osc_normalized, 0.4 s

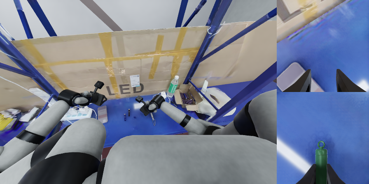R 446 29 38, 28 33 -90, 76 -65 0, 11. L 460 307 175, 58 -28 -77, -42 -91 1, 26. Base. Camera 66 62 652, 70 1 -72, 0 -100 -1

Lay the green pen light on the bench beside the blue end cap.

[0.021, 0.025, -0.092, -0.004, 0.003, -0.002, 1.00, 0.000, 0.000, 0.000, 0.000, 0.000, 0.000, 0.42, 0.000, 0.000, 0.000]
